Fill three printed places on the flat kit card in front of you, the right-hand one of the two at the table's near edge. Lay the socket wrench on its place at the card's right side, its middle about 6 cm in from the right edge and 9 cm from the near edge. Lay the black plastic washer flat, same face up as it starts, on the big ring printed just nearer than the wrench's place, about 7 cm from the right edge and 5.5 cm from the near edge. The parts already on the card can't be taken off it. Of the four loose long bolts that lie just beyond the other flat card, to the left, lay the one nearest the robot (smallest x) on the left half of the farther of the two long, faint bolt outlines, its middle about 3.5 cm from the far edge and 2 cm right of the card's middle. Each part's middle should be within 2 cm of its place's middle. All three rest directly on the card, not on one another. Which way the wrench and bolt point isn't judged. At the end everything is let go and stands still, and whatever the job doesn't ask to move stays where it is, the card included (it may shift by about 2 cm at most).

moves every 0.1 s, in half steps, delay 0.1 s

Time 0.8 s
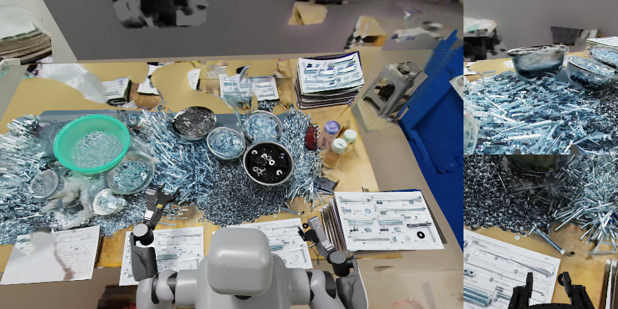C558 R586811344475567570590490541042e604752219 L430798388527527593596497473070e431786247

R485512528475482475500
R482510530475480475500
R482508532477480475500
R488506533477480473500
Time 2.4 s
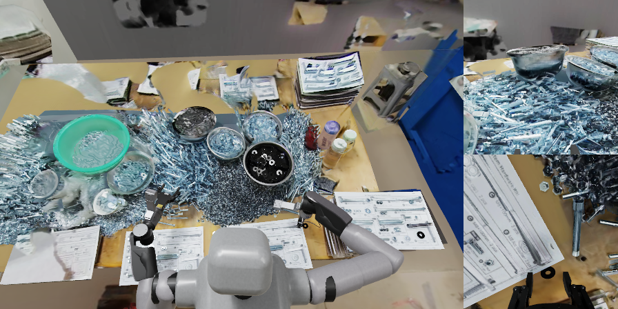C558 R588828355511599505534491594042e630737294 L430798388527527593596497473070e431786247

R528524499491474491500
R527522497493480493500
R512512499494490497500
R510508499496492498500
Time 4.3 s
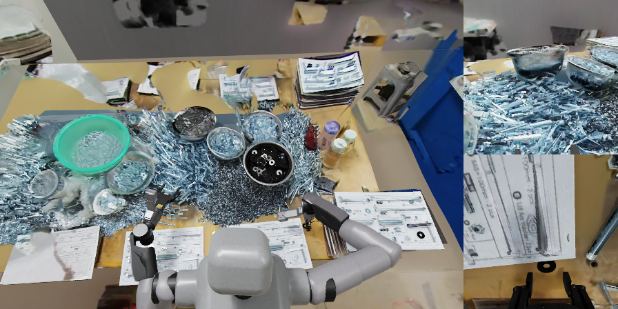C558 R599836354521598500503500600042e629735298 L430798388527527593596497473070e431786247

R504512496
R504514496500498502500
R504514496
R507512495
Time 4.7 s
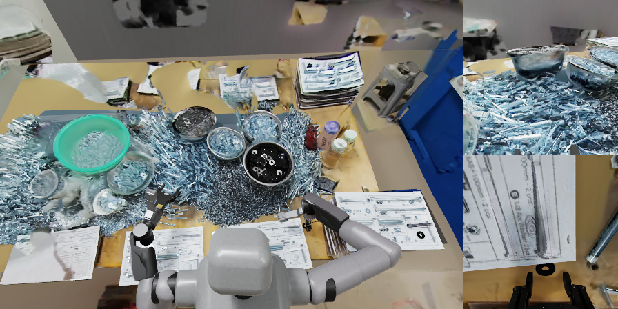C558 R599838354520598500502499600042e629735298 L430798388527527593596497473070e431786247

R506512497
R504512496
R502510496
R502510496e499494508
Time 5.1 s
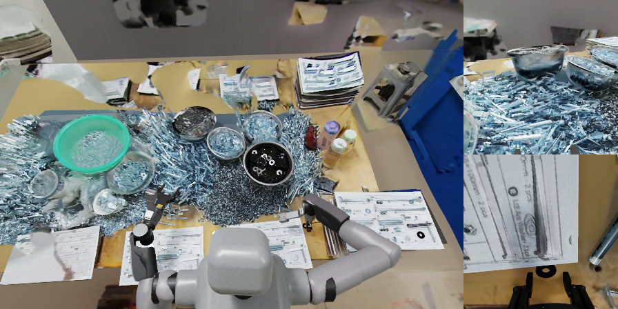C558 R600840354520598500502499600042e629736298 L430798388527527593596497473070e431786247

R502510496e499492508
R500500500
hold
R500498500
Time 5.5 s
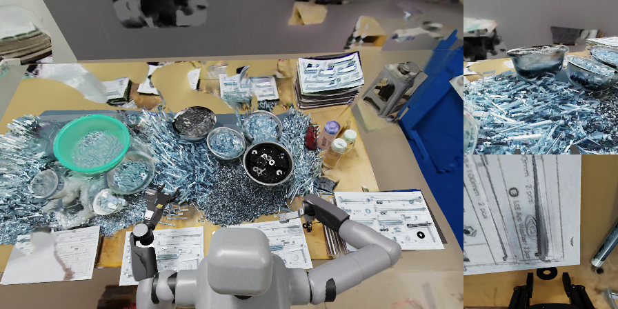C558 R600841354520598500502500600041e629735299 L430798388527527593596497473070e431786247

hold
hold
R500504500
R500506498
R500506498500500500460
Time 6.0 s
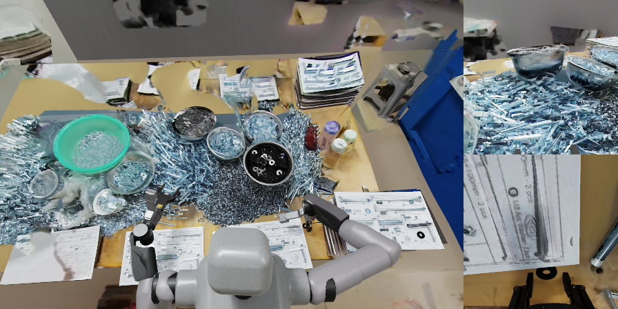C558 R600841354520598500502500600041e629735299 L430798388527527593596497473070e431786247

R500504496500500500460
R500504496500500500472
R500502498500500500473
R500502496500500500473
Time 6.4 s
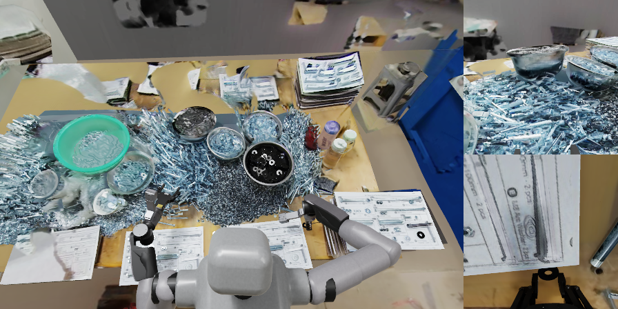C558 R600841354520598501502499600027e629735299 L430798388527527593596497473070e431786247

R500502496500500500473
R500502496
R500502496
R500502496
R500502496
R500502496
R500502496
R500502496
R500502496
R497484490
R496464485
R486458468
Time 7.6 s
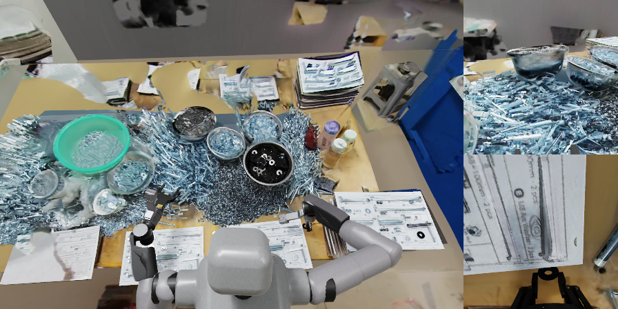C558 R600840352520598500502500600027e629734298 L430798388527527593596497473070e431786247

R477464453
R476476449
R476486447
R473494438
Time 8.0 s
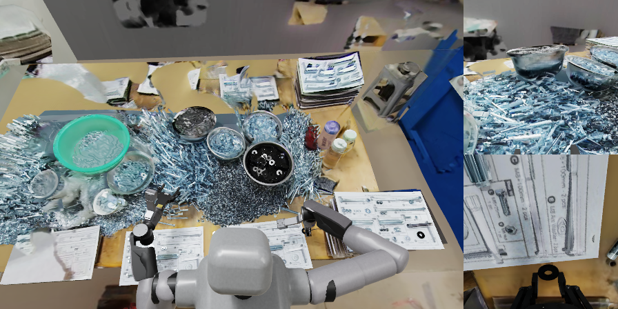C558 R596834343520598501502499600027e632731293 L430798388527527593596497473070e431786247

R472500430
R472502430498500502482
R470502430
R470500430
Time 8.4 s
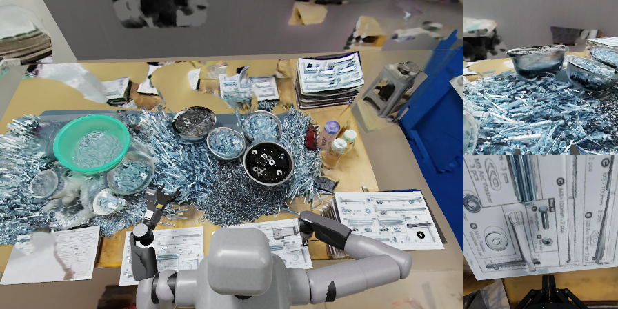C558 R590833331520598501502499600000e633730289 L430798388527527593596497473070e431786247

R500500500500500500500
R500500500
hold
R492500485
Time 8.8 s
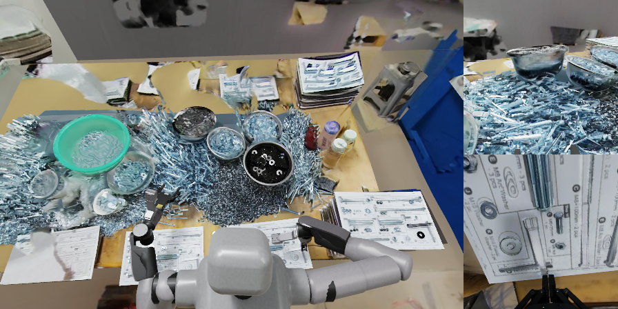C558 R588833327520598501502499600000e634730287 L430798388527527593596497473070e431786247

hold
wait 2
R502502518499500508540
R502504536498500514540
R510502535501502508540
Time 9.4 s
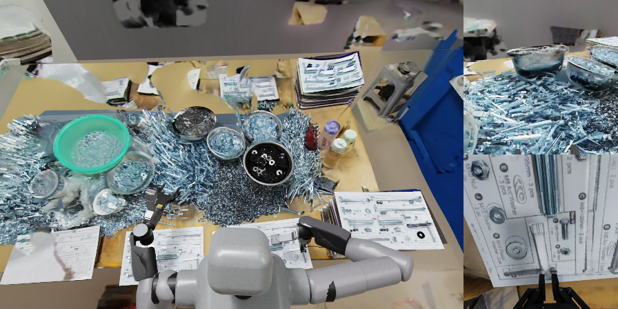C558 R587834327516599499502501600019e634730287 L430798388527527593596497473070e431786247

R506500533503502506540
R502502532501500510529
R506502535501500510515
R507500523
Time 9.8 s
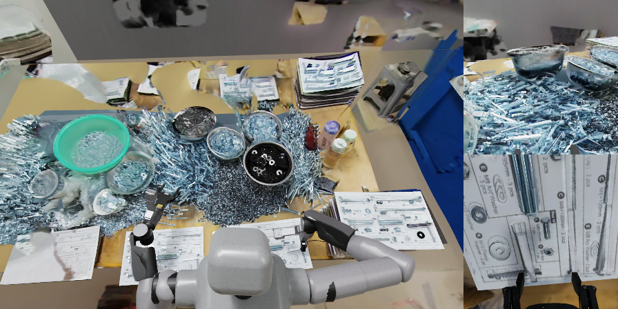C558 R588835333509600499502501600068e634730286 L430798388527527593596497473070e431786247

R506500519502502504500
R502500518
R504500521502502504500
R498500518
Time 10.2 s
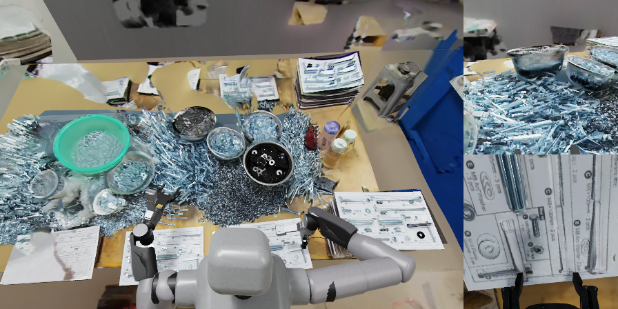C558 R589835336506600499503501600070e634730286 L430798388527527593596497473070e431786247

R502498518502500504500
R500498518501498506500
R502500518
R503500512
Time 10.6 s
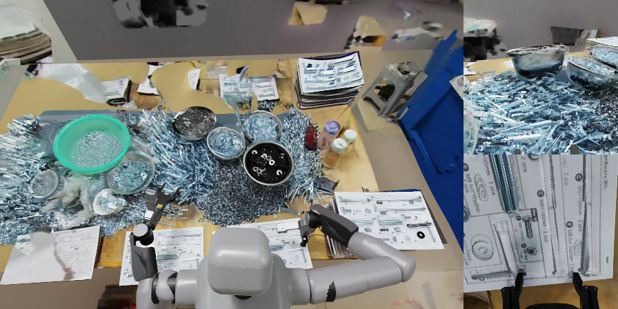C558 R589836338502600499502501600070e634730287 L430798388527527593596497473070e431786247

R499498508
R498498504
R498498504
R498498504
R498498504
R500498504
hold
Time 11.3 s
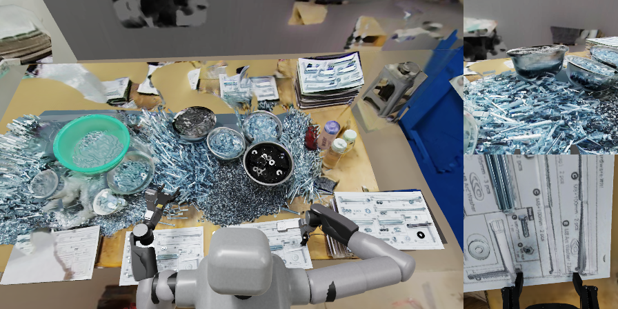C558 R589836339502600500502500600070e634730287 L430798388527527593596497473070e431786247

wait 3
R500504500500502502500
R500510502
R500512500
R498512498
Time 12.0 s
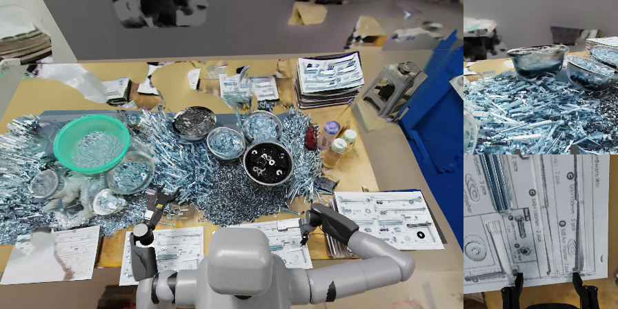C558 R589836340501600500503500600070e634730287 L430798388527527593596497473070e431786247

R498514496
R500514496
R500512496
R500510496
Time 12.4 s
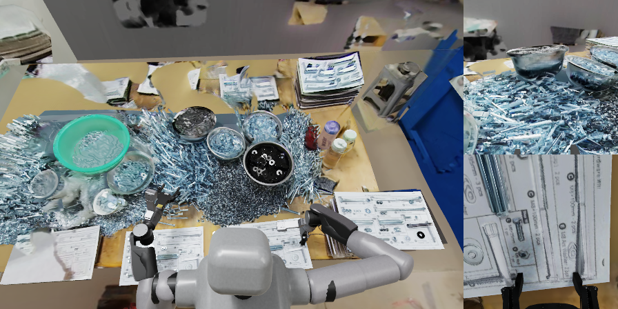C558 R588838341501600500503500600070e633731288 L430798388527527593596497473070e431786247

R498508496
R499508494
R500508496
R501508494
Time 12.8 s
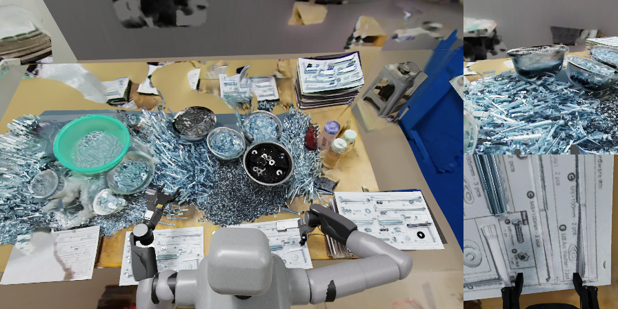C558 R588839341501600500503500600070e633731289 L430798388527527593596497473070e431786247

R500508496
R500508496
R500508496
R499508494
